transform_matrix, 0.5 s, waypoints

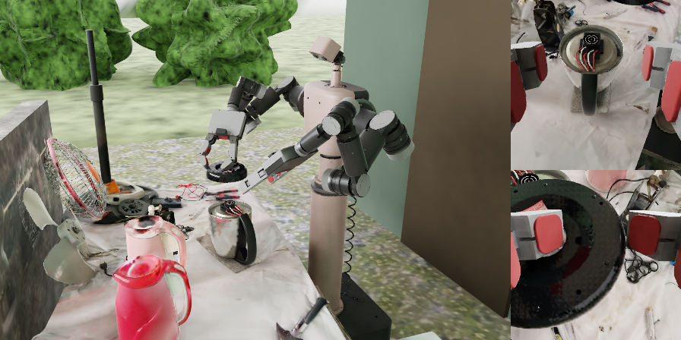R 502 -45 287, 46 53 -71, 76 -65 0, 38. L 438 279 337, 26 -72 -64, -94 -34 0, 106. Camera 959 1676 930, -33 -88 -34, -94 35 0
right matrix: 0.463 0.758 0.460 0.502 0.538 -0.652 0.534 -0.045 0.704 0.000 -0.710 0.287; gripper: 0.038
left matrix: 0.214 -0.942 0.260 0.438 -0.608 -0.337 -0.719 0.279 0.764 -0.005 -0.645 0.337; gripper: 0.106

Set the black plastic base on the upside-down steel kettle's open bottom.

right matrix: 0.495 0.731 0.470 0.544 0.495 -0.682 0.538 0.065 0.714 -0.033 -0.699 0.266; gripper: 0.018
left matrix: 0.214 -0.942 0.260 0.437 -0.612 -0.337 -0.715 0.280 0.761 -0.007 -0.649 0.334
